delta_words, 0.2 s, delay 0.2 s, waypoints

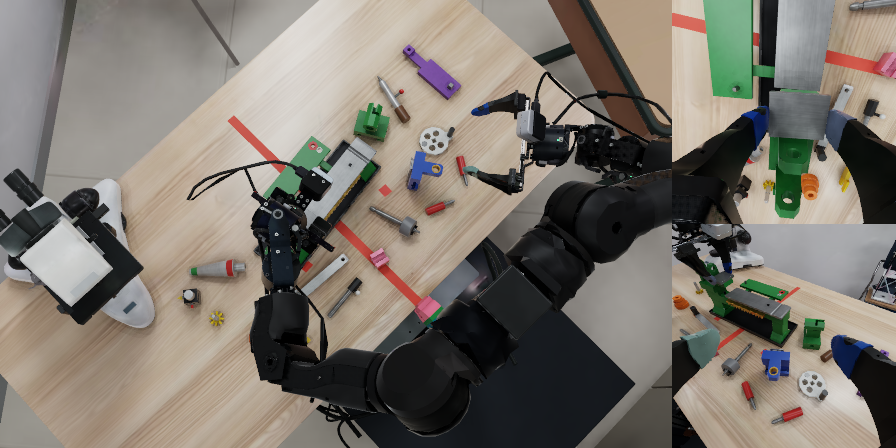R 235 1185 428, -96 24 13, 14 0 99, 100. L -60 1265 308, 16 95 26, 81 2 -59, 48. Camera 1402, 0 97 23, 100 0 0

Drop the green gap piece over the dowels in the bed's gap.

R right 0 tipaway 0 L down 14 near 1 tipnear 1 cw 1 tipright 1 close 10
